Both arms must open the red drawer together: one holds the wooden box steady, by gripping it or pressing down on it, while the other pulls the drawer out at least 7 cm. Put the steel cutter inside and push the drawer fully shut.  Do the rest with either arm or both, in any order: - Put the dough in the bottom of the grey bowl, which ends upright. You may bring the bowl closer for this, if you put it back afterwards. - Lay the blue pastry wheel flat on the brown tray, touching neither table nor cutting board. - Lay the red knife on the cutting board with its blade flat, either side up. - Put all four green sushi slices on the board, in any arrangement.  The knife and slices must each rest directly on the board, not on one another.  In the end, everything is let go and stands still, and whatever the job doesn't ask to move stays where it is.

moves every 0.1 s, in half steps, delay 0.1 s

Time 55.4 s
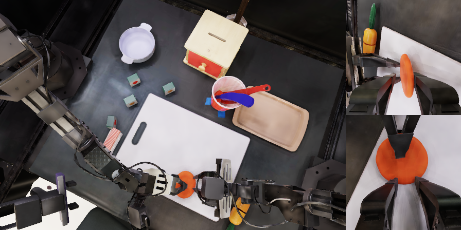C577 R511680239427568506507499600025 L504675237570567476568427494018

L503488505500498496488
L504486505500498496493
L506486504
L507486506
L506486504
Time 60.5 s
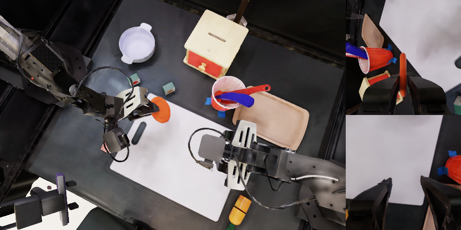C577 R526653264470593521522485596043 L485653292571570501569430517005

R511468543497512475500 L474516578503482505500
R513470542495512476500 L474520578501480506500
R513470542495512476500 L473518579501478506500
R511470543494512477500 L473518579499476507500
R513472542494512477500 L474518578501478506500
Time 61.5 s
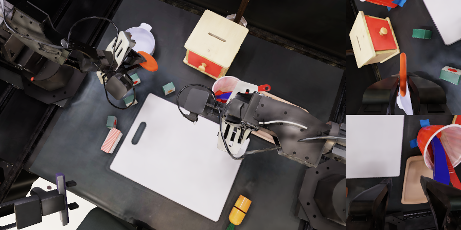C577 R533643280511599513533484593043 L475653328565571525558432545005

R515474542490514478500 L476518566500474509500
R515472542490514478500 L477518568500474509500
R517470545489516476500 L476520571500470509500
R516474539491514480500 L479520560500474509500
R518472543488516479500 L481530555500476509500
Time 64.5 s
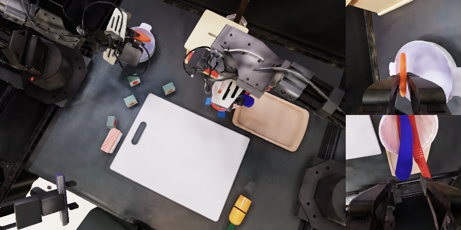C577 R541640295541591492546487588043 L469665352552573544538433564005

R500494500 L494522496500502509500
R500494500 L494522496500502509500
R499494498 L494522496500502509500
R499494498 L494522496500502509500
R499496498 L494522496500502509500
R500494500 L494522496500502509500
R499494498 L494522496500502509500
R497494499 L494522496500502509500
R499494498 L496518495499502507500
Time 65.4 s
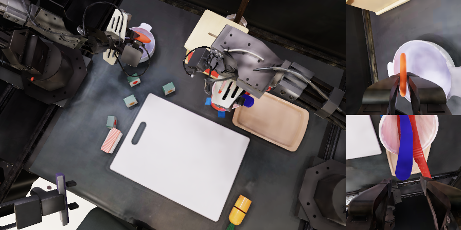C577 R541640295541591492546487588043 L468667352551574544540434564005

R500494500 L498510496
R500494500 L497506499
R499494498 L499504498
R499494498 L500504500
R506508493504500498500 L499510498
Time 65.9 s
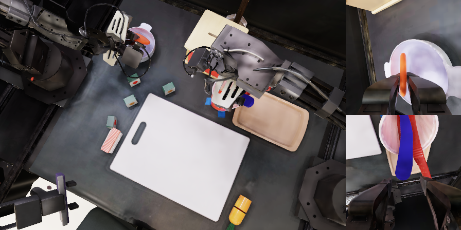C577 R542641295541591492546487588043 L468667352550575544541435564005

R510522484506498495500 L497516499
R513526485505498497500 L497520499
R511524486504496500500 L497520499
R511522490 L497514499501500502519
R509522491 L498508501501500502519
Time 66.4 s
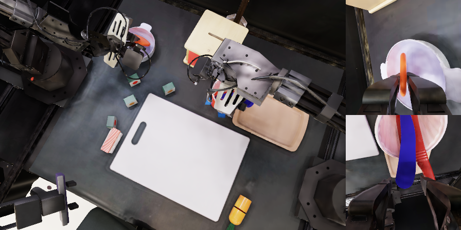C577 R545647293544590493545485588043 L468670352550575543541435564011

R504510494 L487494491501502502512
L477482480
R499492498 L470462470
R497492499 L470450463
R497492499503500503473 L474444463499504503523
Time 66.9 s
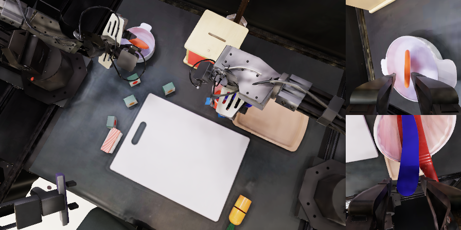C577 R546650293544590494545484588043 L463665349550575544542435563023

R497494499503500501473 L479444464496506506523
R497494497503500501484 L486464451492518512513
R497494497503500501485 L490486436491528518500
R497494497501500502485 L491502425490536520500
R497494497501500502485 L492504422490538522500
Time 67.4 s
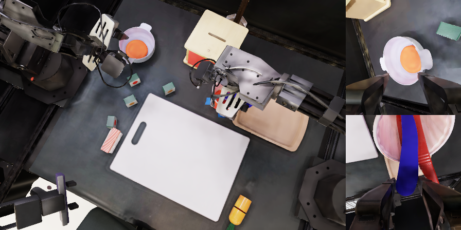C577 R546650293543590494546484588032 L458660339546582535559442557045

R498466496 L489506424490536522500
R501440497502498499490 L490506425489536523500
R499416498 L491506429489534523500
R497406499 L493506433490532522500
R495420498 L495504447492524517500
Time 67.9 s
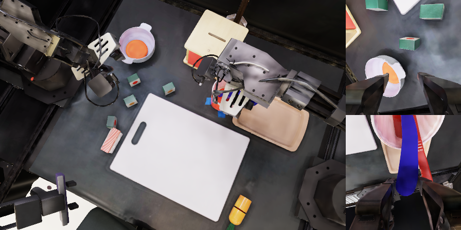C577 R547639292545589493546483587032 L455662325537591518581458541045

R497420499 L494504445492526517500
R497414499 L494506443491528518500
R497424499 L496504449492524515500
R499424498 L494504443489526518500
R499422498503500505490 L491506434488530521500
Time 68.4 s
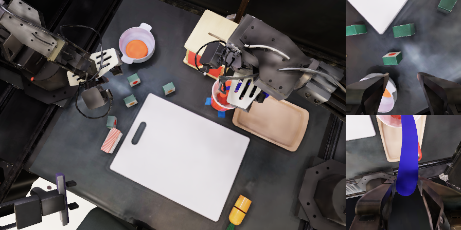C577 R548625292545589494545483588032 L452664315527596508592472527045

R497442499503500505490 L488508426485534525500
R497466499 L488508426482534524500
R498482501 L494504445487522515500
R498488501 L495502452488518512500
R496488502 L494502454488520512500
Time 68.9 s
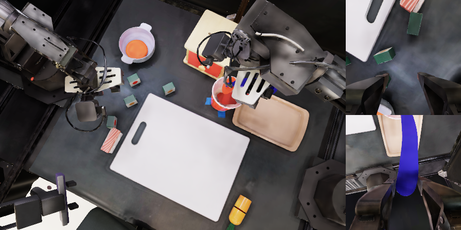C577 R548619292544589494546484587032 L449666304513599495599488509045

R498488501 L494502454488520512500
R496488502 L497500460489516510500
R498490501 L497500464491512509500
R498490501 L498498468492512506500
R498490501 L499498470492512506500
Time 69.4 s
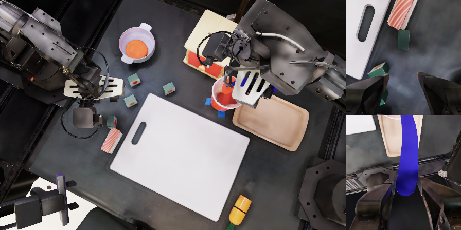C577 R548619292544589494546484587032 L448667298504599488600496499045

R498490501 L498500472492512506500
R498490501 L498500472492510506500
R498490501 L500498476493508503500
R498492501 L502498481496506502500
R498496501 L502496486
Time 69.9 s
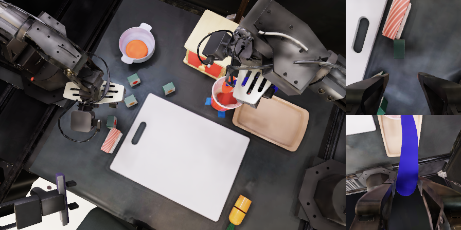C577 R548618292543590494546484587032 L447667295500599484600499494045

L503496488
L504496489
L504496489
L504496489
L504496489
L502498490
L502498490
L502496490
L503496492
L503498492
L504498494
L504498494
L504496494
L501496493
L502498495
L502498495
L502498495
L502498495
L502498495
L502498495
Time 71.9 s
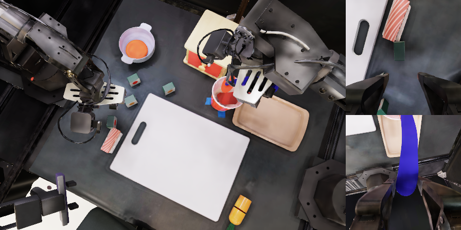C577 R548617292543590495546483587032 L447667294499599484600499492045

L502498495
L500498496
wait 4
R504500485496490506490 L502500475
R510500469492480510490 L502502453
R513500452488472517490 L500514453
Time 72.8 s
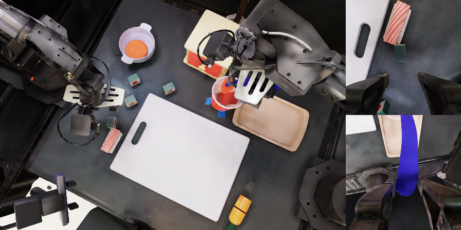C577 R549617289539592495540488591032 L447667289499599483600500491045

R512502439486468522490 L499524470
R511504433487466524490 L501532488
R513506432487464524490 L501536497
R512508435488464526490 L497540503
R512508435488466526490 L494540505
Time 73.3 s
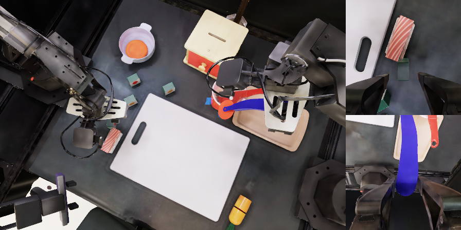C577 R552616278524597495518500598032 L448673285500599483600499492045

R517508437489468529490 L492540506
R520510438492470530490 L492542506
R529510444494476534490 L492528506
R538512449495480536490 L491516509
R549514464500490538490 L492508506501500502465
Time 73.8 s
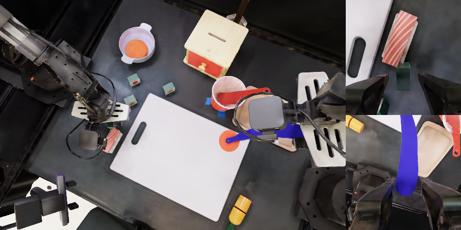C577 R558616265500600495495505600032 L448678285500598483600498492045

R558516473503498540490 L493506508501500502465
R559524484507506539490 L493508508501500502477
R556534492509512538490 L493506508501500502491
R545554508506518532490 L491506509501500502491
R540572519505522529490 L491506509501498502491
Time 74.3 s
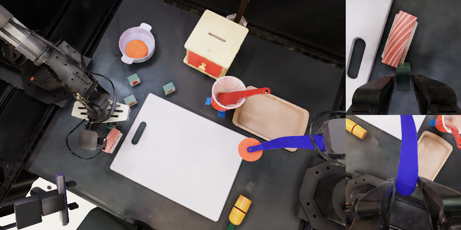C577 R571618262469595505497493600032 L448678285500598482600498491020

R524564519499518521490 L493506508
R518568520497518517490 L493488510
R515576524494518516490 L493472508
R518586529494522516490 L494458507
R521588532494524516490 L500450504
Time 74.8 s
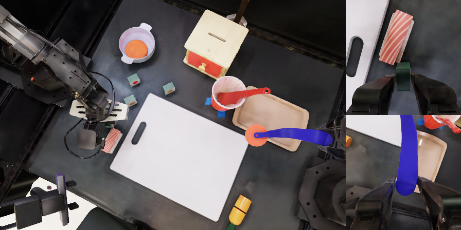C577 R577631268457589515512489599032 L447676286498599483600500492020

R521588532494524516490 L502448504
R522590529493526514490 L503448503
R522590529491526513490 L503464503
R522590529488524512490 L503480503
R522592529488524512490 L503492503
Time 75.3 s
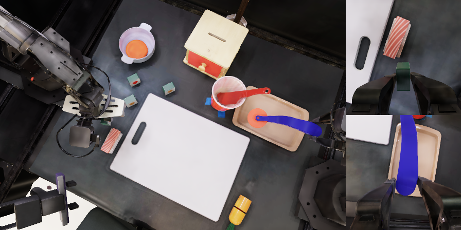C577 R583647275452585524528489595032 L447668286498599483600500491020

R523592527485522511490 L503494503
R523592525484522508490 L503494501
R523588520484520508490 L503494503
R513564509485514507490 L503494503
R508558503486512504490 L505494502
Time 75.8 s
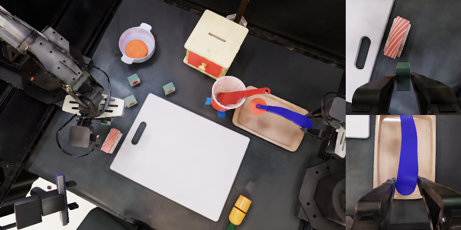C577 R588663282452584527540494591032 L447668286498599483600500491020

R504558498486508504490 L505494502
R503558497488506503490 L505494502
R504552494488508503490 L503494501
R502540490488508503490 L503494503
R501536488488506503490 L503496501
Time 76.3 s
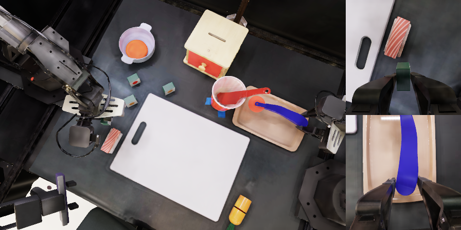C577 R589670284453584527543495590032 L447667286499599483600500491020

R498536486488502503490 L503496501
R498536486490502502490 L503496501
R497536484490504502490 L503496501
R497534484490504502490 L503496501
R498536481490502502490 L503496501
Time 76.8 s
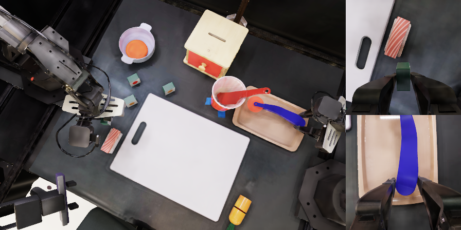C577 R590673285453584527543495590032 L447667286499599483600500491020

R496528482490502502490
R496524482488502503490
R496520482488502503490
R496518482490502502490
R497516484490502502490
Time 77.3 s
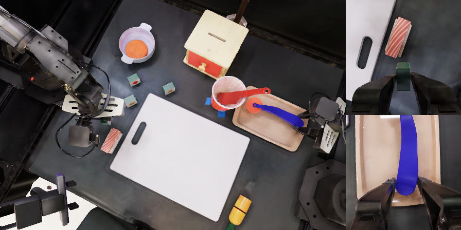C577 R590675285453584527543495590032 L447667286499598483600499492020

R497516484490502502490
R497516484490502502490
R497516484490502502490
R497516484490502502490
R497516484490502502490
R496516482490502502490
R497516484490502502490
R497516484490502502490
R497516484490502502490
R496516482490502502490
R497516484490502502490
R496512486493502503490
R496512486495502503490
R498512486494500501490
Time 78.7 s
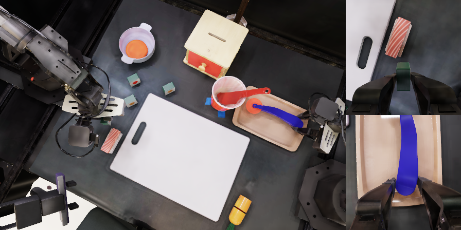C577 R590676284453584526544497590032 L447667286499598483600499492020

R499512487494500501490
R499510489494500501490
R498510490495502503490
R498510490495500503490
R497510488495502503490
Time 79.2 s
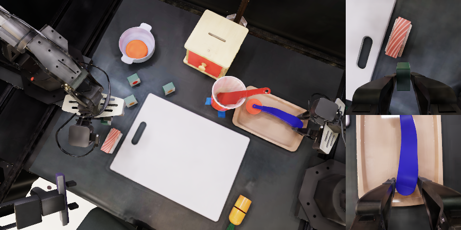C577 R589676284453584526543497590032 L447667286499598483600499492020

R497510488494502501490
R499510489494502501490
R498510490494500501490
R497510488495500503490
R497510488495500503490
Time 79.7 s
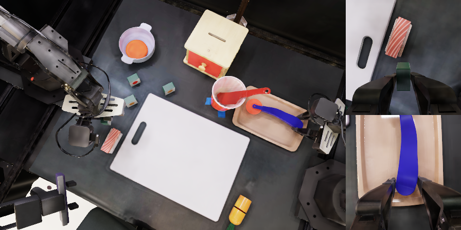C577 R590676284453584526543497590032 L447667286499598483600499492020

R497516488495502503490 L527502505
R498522490495502503490 L552504513501498502490
R499526487492502502490 L574508521
R499524489492502502490 L581508522502496504490
R499524487494502501490 L577508519
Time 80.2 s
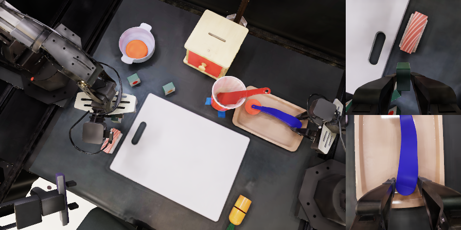C577 R590678284453584526543497590032 L458667288500599483600499494020

R499518487 L575510518
R497514488494502501490 L577510519501504502490
R496512486495500503490 L575508518
R496512486495500503516 L565520516500504500490
R496510486493500503516 L557530513
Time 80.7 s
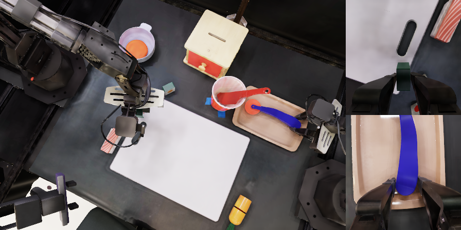C577 R590679284453584526543496590034 L474669293499599483600500493020

R498510486492500502512 L535540508
R499510487494502501500 L515544504
R499492487495502503500 L504538498
R497472488495504504500 L497532499
R496448491495500503494 L492524502
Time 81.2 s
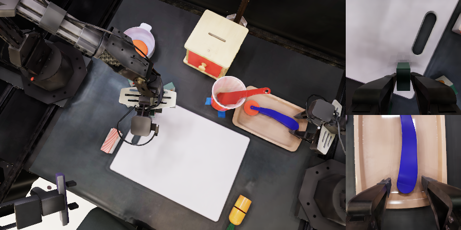C577 R589677283452584525544498590046 L480676293500599483600499493020

R497432497496496500494 L490516502
R482428504496484495500 L490510502501504502515
R468428508494474492500 L490510502501504502515
R464440508494470492500 L490508502501502502511
R462440509492470488500 L488508503
